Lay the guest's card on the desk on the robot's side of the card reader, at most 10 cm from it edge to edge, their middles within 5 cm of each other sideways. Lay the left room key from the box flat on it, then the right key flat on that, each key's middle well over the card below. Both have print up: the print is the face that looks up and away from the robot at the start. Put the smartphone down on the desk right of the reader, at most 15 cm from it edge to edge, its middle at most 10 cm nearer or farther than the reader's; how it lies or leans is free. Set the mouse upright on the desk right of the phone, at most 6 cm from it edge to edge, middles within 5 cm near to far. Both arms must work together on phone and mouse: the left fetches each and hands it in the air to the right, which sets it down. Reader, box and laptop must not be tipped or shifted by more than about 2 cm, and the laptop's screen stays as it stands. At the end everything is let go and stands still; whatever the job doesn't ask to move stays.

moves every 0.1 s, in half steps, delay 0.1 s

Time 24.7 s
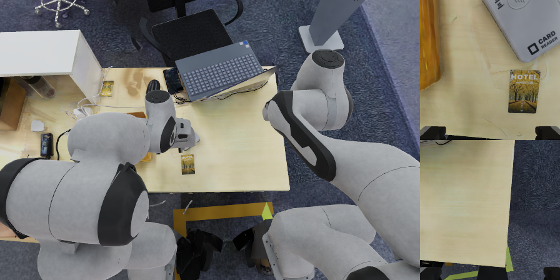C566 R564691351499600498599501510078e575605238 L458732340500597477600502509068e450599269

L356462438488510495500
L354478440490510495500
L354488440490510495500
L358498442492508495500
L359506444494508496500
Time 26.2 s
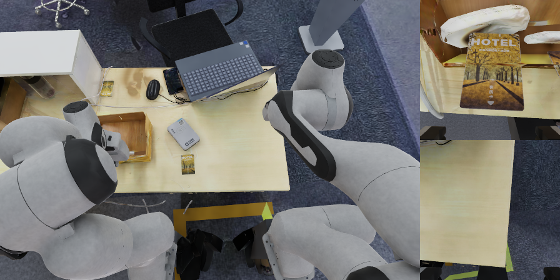C566 R564691351499600498599501510078e575605238 L403739329500595469600503506068e438601275

L497524518500506496500
L501518514500506496500
L503512510500506494500
L505508508500506494500
L506504506502506494500
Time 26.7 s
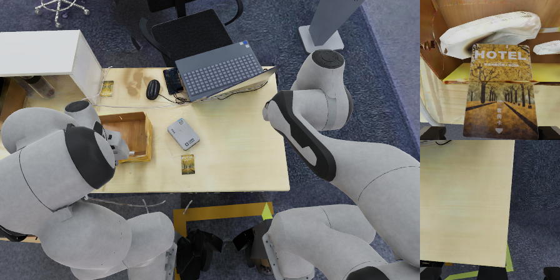C566 R564691351499600498599501510078e575605238 L402742331499595468600503506068e436602280

L506504504502506494500
L508502505502506494500
L508502505502506494500
L508502505502506494500
L508502505502506494500
L508502505502506494500
L508502503502506494500
L506502502
L504502500
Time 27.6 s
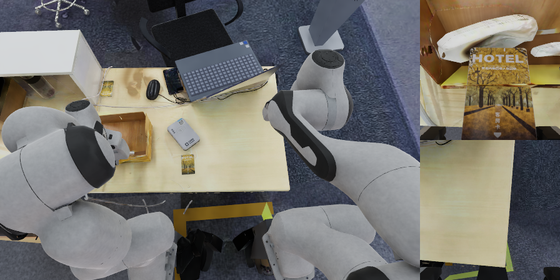C566 R564691351499600498599501510078e575605238 L402742332499595469600502503068e436602280

hold
hold
hold
hold
hold
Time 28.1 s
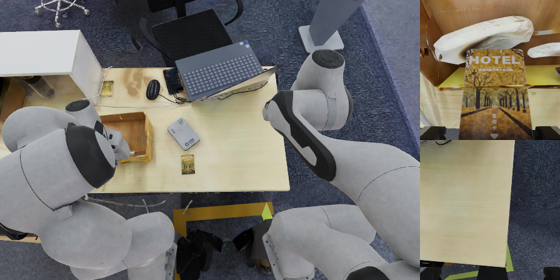C566 R564691351499600498599501510078e575605238 L403742332500595469600501503068e436602281

hold
hold
hold
hold
hold
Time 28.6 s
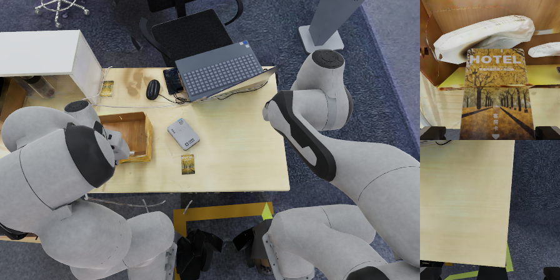C566 R564691351499600498599501510078e575605238 L402742332501595470600500503068e436602281

L502500498
L504500498
L506500498
L506500498
L506500498500498502495
L504500498500498502495
L504500498500498502494
L502500498500498502494
L502500498500498502495
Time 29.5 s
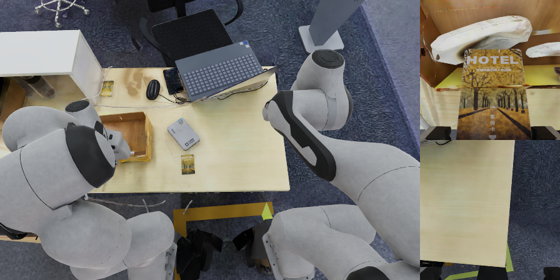C566 R564691351499600498599501510078e575605238 L403742332501595470600500503052e436602281

L502500498500498502494
L502500498500498502494
L502500498500498502494
L502500498500498502495
L502500498500498502495
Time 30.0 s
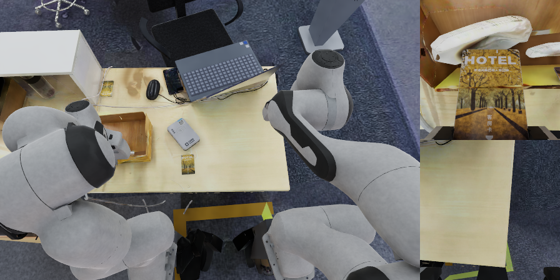C566 R564691351499600498599501510078e575605238 L403742332501595470600500503051e436602281

L502500498500498502507
hold
L502494496
L502488494
L503482492
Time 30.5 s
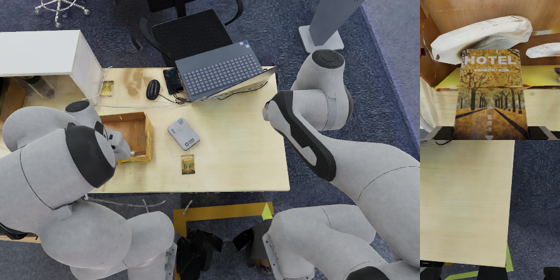C566 R564691351499600498599501510078e575605238 L403742332501595470600500504051e436602280

L503476490
L501478492
L500478494
L498482494
L498484494
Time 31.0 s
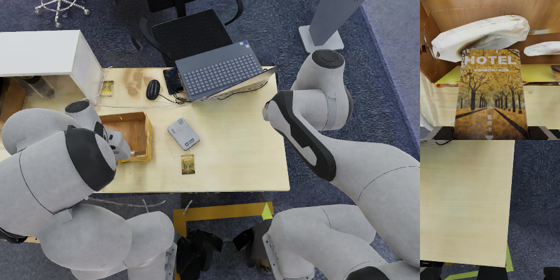C566 R564691351499600498599501510078e575605238 L403741332501596471600500504051e436602279

L498486494
L498486494
L498486494
L498486494
L498488496
L498494498
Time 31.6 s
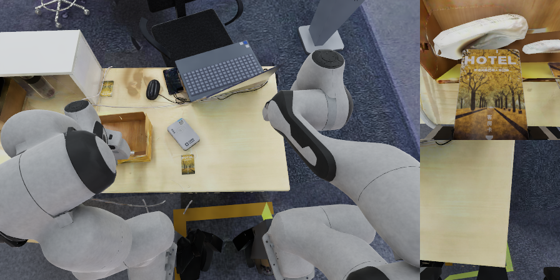C566 R564691351499600498599501510078e575605238 L403740331501595470600500504051e437601278

hold
hold
hold
hold
hold
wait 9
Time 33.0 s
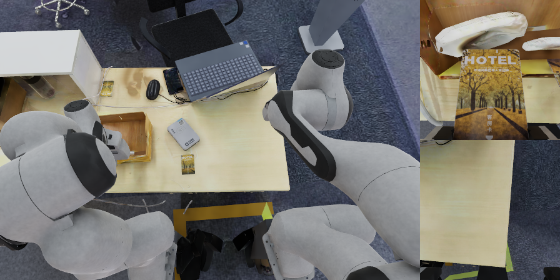C566 R564691351499600498599501510078e575605238 L403740331500595469600501504051e437601276

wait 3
L498488502
L500478500
L504452496
L511428493
L535410492
L557402492500500498500
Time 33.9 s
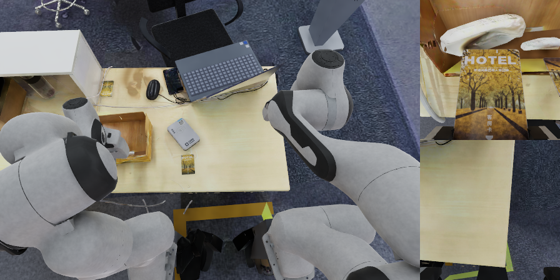C566 R564691351499600498599501510078e575605238 L404734331500595469600501503051e439600273

L596420498
L630440501498500498500
L656464504
L668480503496500498500
L668494501
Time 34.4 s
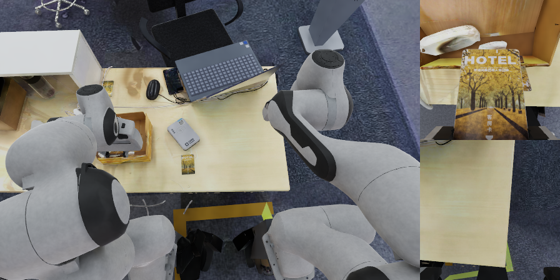C566 R564691351499600498599501510078e575605238 L424724334499595468600502502051e446599262

L662502499500496496500
L657518494504494496500
L651530490510494497500
L647548490516492499500
L643564488520492499500
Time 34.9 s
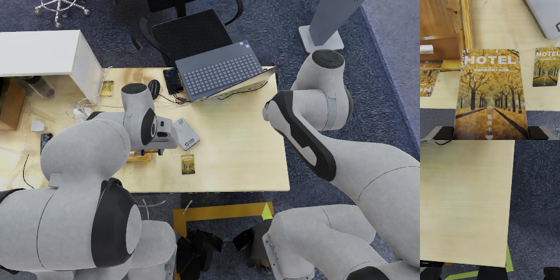C566 R564691351499600498599501510078e575605238 L454727336500596471600501504051e450599263

L631580483526492500500
L619592482528492500500
L592602478530492498500
L570608477532494498500
L542602479526494498500
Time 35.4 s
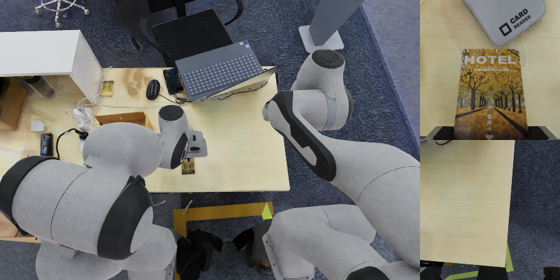C566 R564691351499600498599501510078e575605238 L475743334500599490600501507051e454600273

L523596480522496499500
L513574487512498499500
L507558492506498498500
L502538496
L504524504
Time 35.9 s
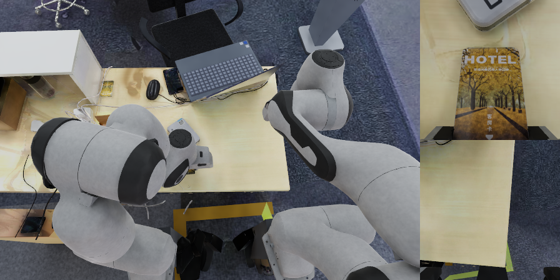C566 R564691351499600498599501510078e575605238 L478756331499600498600501508051e456605290

L504512506
L504504506
L504500506
L502500504
L502500504
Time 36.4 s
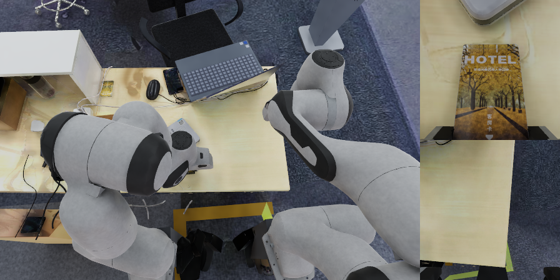C566 R564691351499600498599501510078e575605238 L478758331499600499600501508051e458607293

L502500504
L502500504
L504500504
L504500504
L504500504
L502500502
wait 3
L502500502502498498517
L502500502502498498517
L500500500500500498512
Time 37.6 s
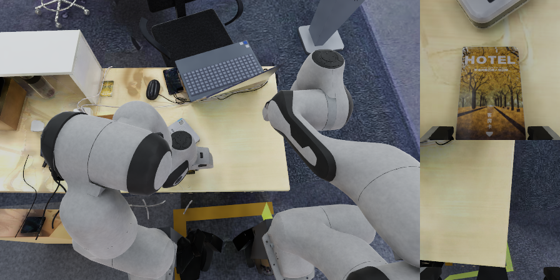C566 R564691351499600498599501510078e575605238 L478758332500600500600500508070e458607293

hold
hold
hold
hold
hold
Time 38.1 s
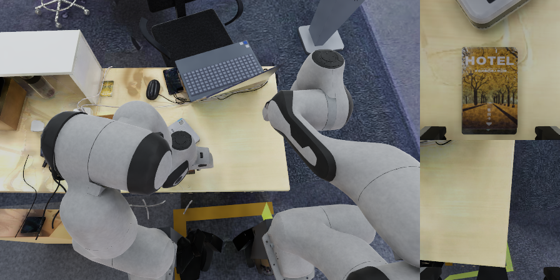C566 R564691351499600498599501510078e575605238 L478758332500600499600500509068e457607293

L498490500
L498482502496500500500
L494460506492502499500
L487440509488502501500
L471416518484502503500
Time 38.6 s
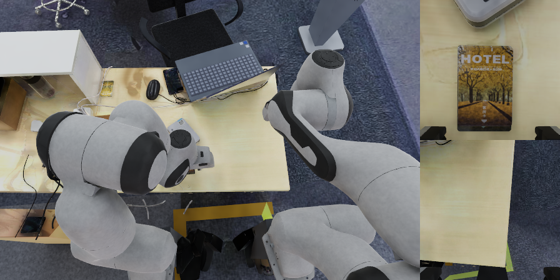C566 R564691351499600498599501510078e575605238 L480756332502600496599498510068e455605290

L456398521482504503500
L439388518478506501500
L429382515474506500500
L409392506470506498500
L396404501466506496500
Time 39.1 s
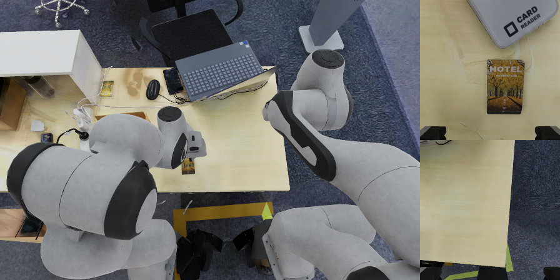C566 R564691351499600498599501510078e575605238 L469739336501598481600501509068e453600274

L382422490462506493500
L373438481458508493500
L368456471458508495500
L366468467458508493500
L376484470462508493500
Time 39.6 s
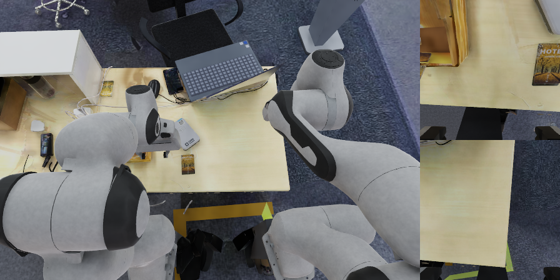C566 R564691351499600498599501510078e575605238 L445729333501591458600502507068e450599269

L387496474466506494500
L407512486474506494500
L424524495480506495500
L445534506486504495500
L461540513490504495500
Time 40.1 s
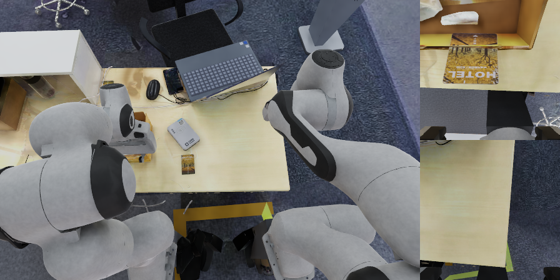C566 R564691351499600498599501510078e575605238 L427731330501585447600501505068e444601276

L479542521494504496500
L488542525496504496500
L492536524
L493528520
L493520516
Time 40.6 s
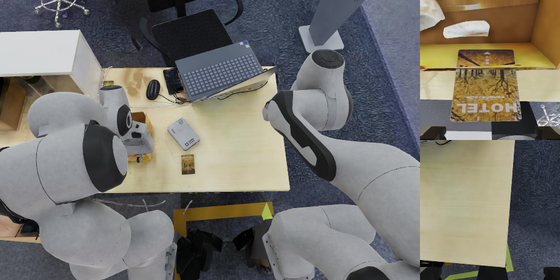C566 R564691351499600498599501510078e575605238 L425738333502583445600500504068e440603285

L493514512
L493506510
L494502506
L494500504
L494498504
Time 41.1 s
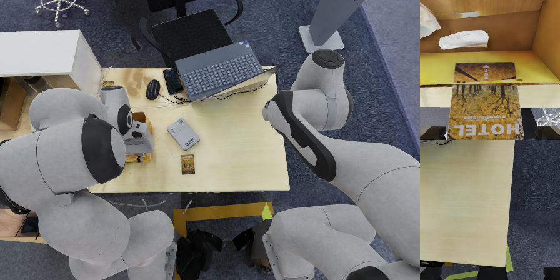C566 R564691351499600498599501510078e575605238 L425740334503583444600499504068e438604288

L494498502
L494498502
L494498502
L494498502
L494498502
L496498502
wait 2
L504500502
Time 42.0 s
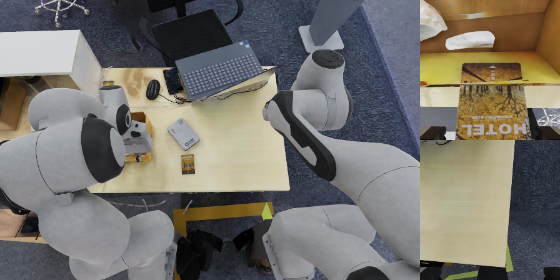C566 R564691351499600498599501510078e575605238 L423740334503583444600500504068e438604288

hold
hold
hold
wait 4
L500498498500500500495
L500498498500500500495
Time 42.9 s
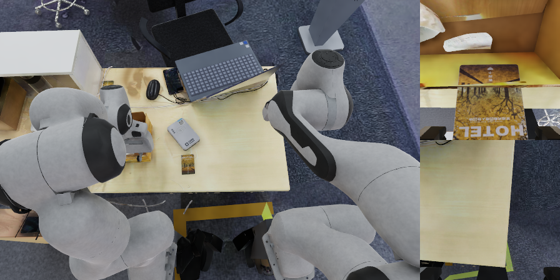C566 R564691351499600498599501510078e575605238 L424740334502583444600500503064e438604288

L500498498500500500494
L500498498500500500494
L500498498500500500494
L500498498500500500494
L500498498500500500494
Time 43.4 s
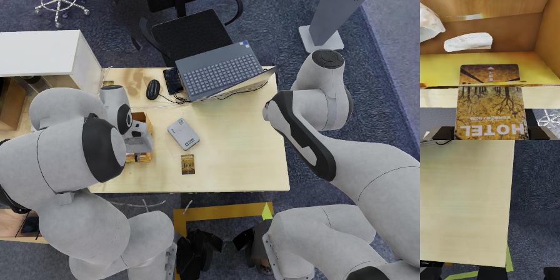C566 R564691351499600498599501510078e575605238 L424740334502583444600500503051e438604288

L500498498500500500494
L500498498500500500495
L500498498500500500495
L500498498500500500507
hold
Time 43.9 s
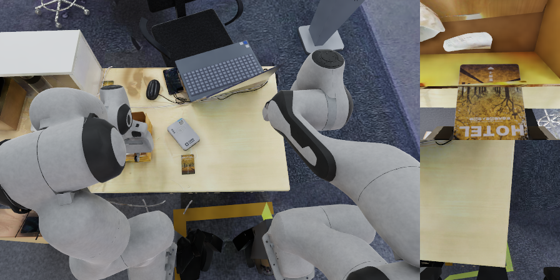C566 R564691351499600498599501510078e575605238 L424740334502583444600500503050e438604288

L500494498
L500488496
L500482496
L500476494
L502478494
L502484496
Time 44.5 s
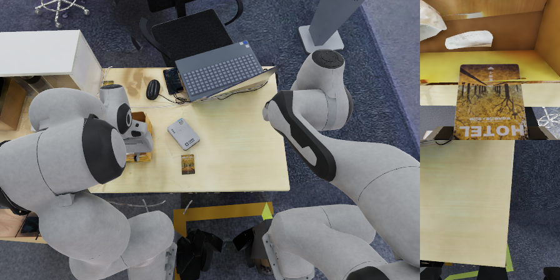C566 R564691351499600498599501510078e575605238 L424738334502583444600500504050e439604287

L502488496
L504492494
L504494494
L504494494
L504494494
L504494494
L504494494
L504494494
L504496496
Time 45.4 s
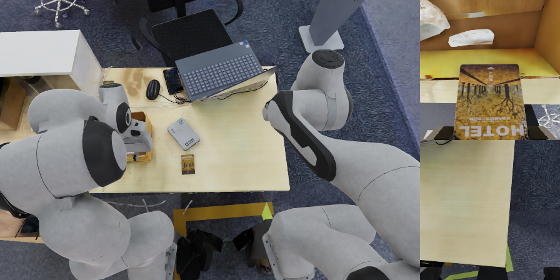C566 R564691351499600498599501510078e575605238 L423737334502583444600500503050e439604286

L504498496
L504500498
L504500500
L504500500
L504502500
L504502500
L504502500
L504502502
L504502502
L504502502
L504502502
L504502502
hold
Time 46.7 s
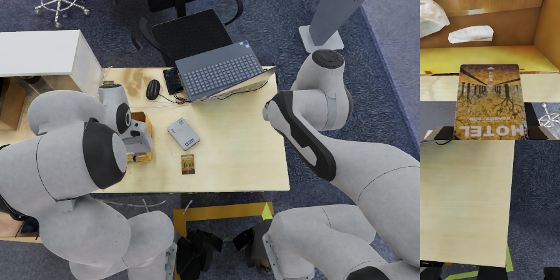C566 R564691351499600498599501510078e575605238 L424737334502583444600500503050e439603285

hold
hold
hold
L500490500
L502480498
L508456495502500500500
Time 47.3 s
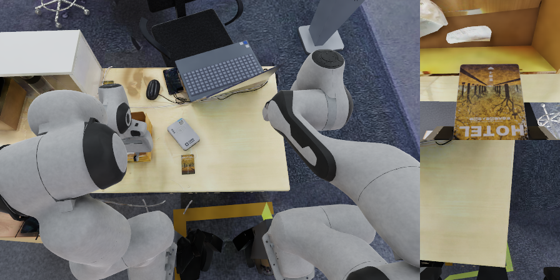C566 R564691351499600498599501510078e575605238 L424737334502583444600499504050e440603284

L517434493504500500500
L542424495514502501500
L566422496522502501500
L600444497532502504500
L623468496540500505500
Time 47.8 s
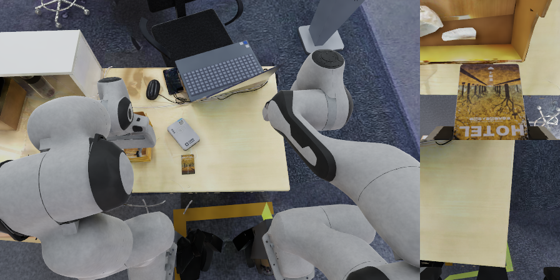C566 R564691351499600498599501510078e575605238 L433726335504587451600497504050e445600274

L636502497542498507500
L639526495540494509500
L637550493534490508500
L637564495530488508500
L625580496530488508500
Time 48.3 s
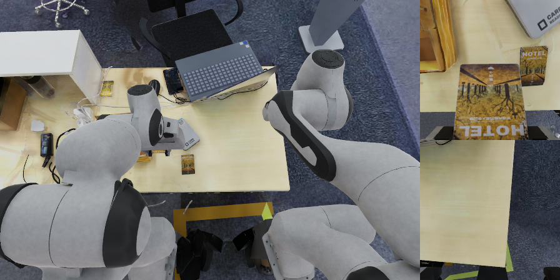C566 R564691351499600498599501510078e575605238 L460729336503596472600497503050e453599264

L615592496532488506500
L593606494532488504500
L575618489532490502500
L549614489526492502500
L535608488522494499500
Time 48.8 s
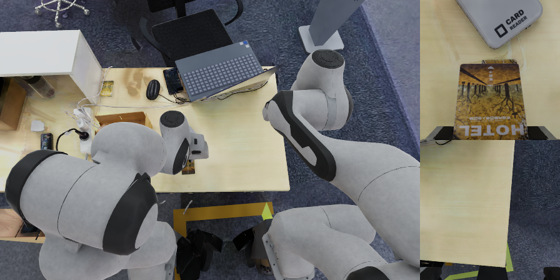C566 R564691351499600498599501510078e575605238 L475745334499600495600502505050e455601275

L524588494512492495500
L518570497506492494500
L514550501502494496500
L514534507
L513520511
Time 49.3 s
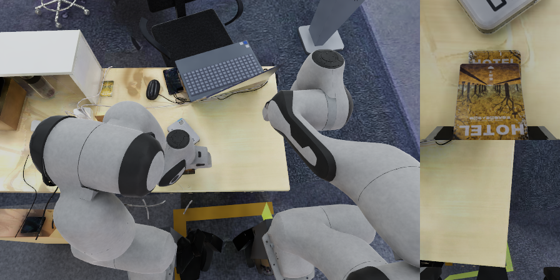C566 R564691351499600498599501510078e575605238 L477757332500600500600500507050e455606292

L511514511
L509510511
L509510509
L510510507
L510510507
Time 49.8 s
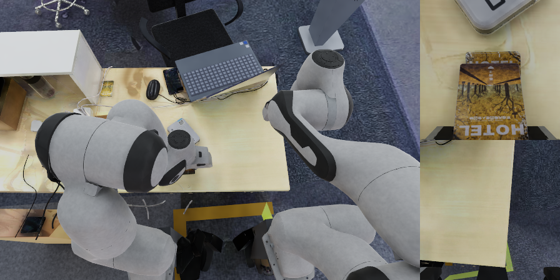C566 R564691351499600498599501510078e575605238 L477757333500600500600500507050e456607294

L510510507
L510510507
L510510507
L510510507
L510510505
L506508504
L504506502
hold
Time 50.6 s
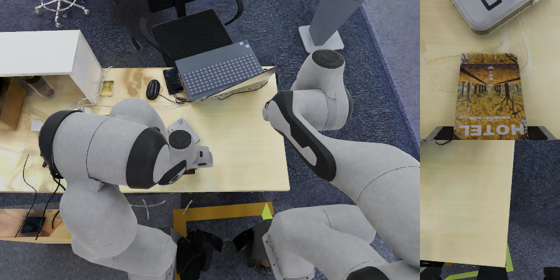C566 R564691351499600498599501510078e575605238 L478758333500600500600500508050e456608295

hold
hold
hold
L500498500500500500518
L500498500500500500518
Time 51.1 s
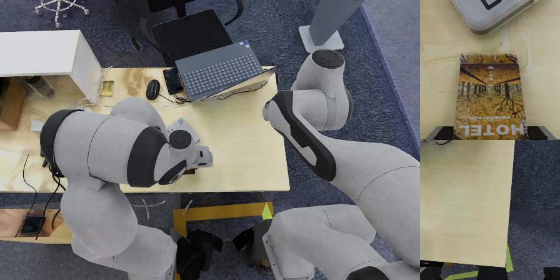C566 R564691351499600498599501510078e575605238 L478759333500600500600500508056e457608296

L500498500500500500512
hold
hold
hold
hold
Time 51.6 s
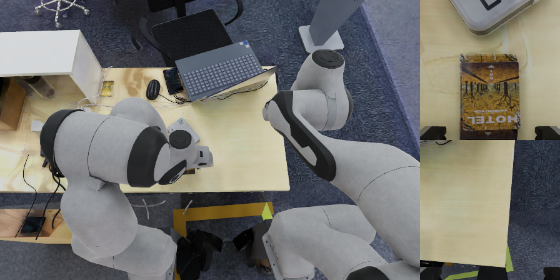C566 R564691351499600498599501510078e575605238 L478759334500600500600500508068e456608295

hold
L500488502496500500500
L500478502494500500500
L489458511492500499500
L475440518490502501500
L456418529492502503505
L443402536496504504505
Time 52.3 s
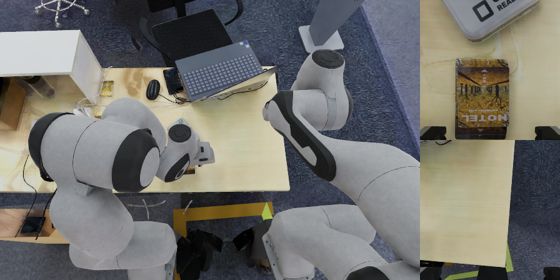C566 R564691351499600498599501510078e575605238 L479753336503600495599498511069e453605289

L431390549500506504500
L424384559502508504500
L415392574506512504500
L412400586508512503500
L407418598506514500500
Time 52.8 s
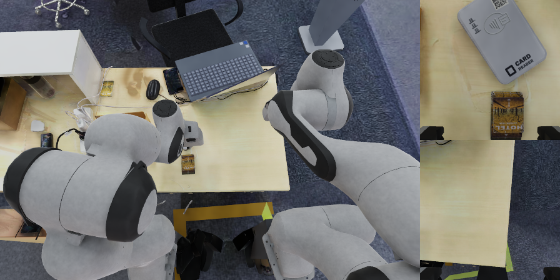C566 R564691351499600498599501510078e575605238 L466735350500600499600500509071e453600274

L409432606502516500500
L410448616498518500500
L415458627496520500500
L423476633494520498500
L426492639492520495500
